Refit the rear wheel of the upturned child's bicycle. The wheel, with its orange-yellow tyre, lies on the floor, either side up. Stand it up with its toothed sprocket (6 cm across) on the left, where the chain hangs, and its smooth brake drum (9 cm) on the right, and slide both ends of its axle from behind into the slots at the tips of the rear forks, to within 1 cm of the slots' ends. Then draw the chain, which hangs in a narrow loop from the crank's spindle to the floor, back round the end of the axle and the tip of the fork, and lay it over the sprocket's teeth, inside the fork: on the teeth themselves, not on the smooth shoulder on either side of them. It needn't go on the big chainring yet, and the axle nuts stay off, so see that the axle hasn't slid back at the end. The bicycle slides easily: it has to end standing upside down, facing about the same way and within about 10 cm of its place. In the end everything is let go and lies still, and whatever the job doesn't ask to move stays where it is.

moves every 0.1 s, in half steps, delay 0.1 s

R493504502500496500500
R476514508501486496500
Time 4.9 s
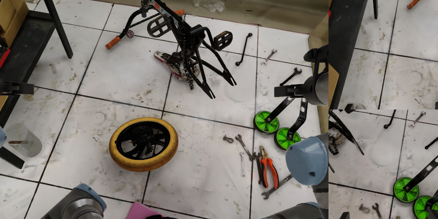C562 R598662351499588547600500502088 L405660348501587549600499499088

R447530517501468490500
R413548524503446484500
R377568529505426477500
R341588526508406470500
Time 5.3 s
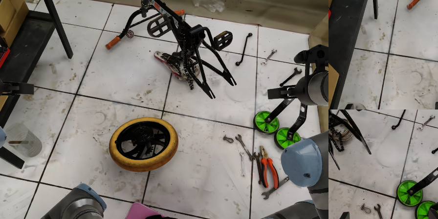C562 R592665352497588547599496514088 L405660348501587549600499499088

R312606516512388465500
R288620502515374462500
R271632481519362458500
R322604479515392468500
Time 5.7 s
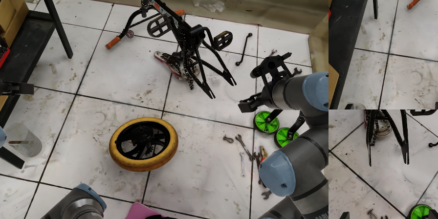C562 R571677355487587547582482554088 L405660348501587549600499499088

R318608459518386468500
R319612441522382466500
R309622419527370465500
R308630399531364463500
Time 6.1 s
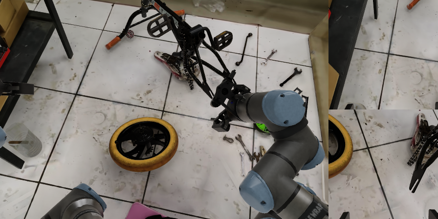C562 R548691351477586545543468584088 L405660348501587549600499499088

R319628384532364464500
R340622376534370469500
R365610378533382473500
R391596388529398477500
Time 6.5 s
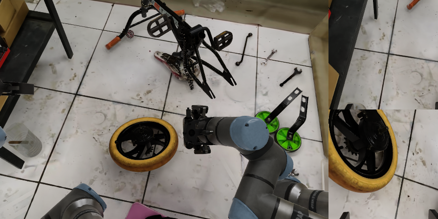C562 R525706338465585539487454588088 L405660348501587549600499499088

R418578406523416483500
R443556429516440488500
R465536455512460492500
R482520473507478495500
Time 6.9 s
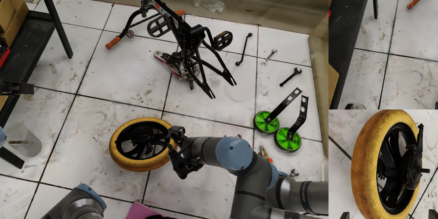C562 R514716326458584534453448571088 L405660348501587549600499499088

R491510486504488498500
R495506493501494499500
R497502497
hold
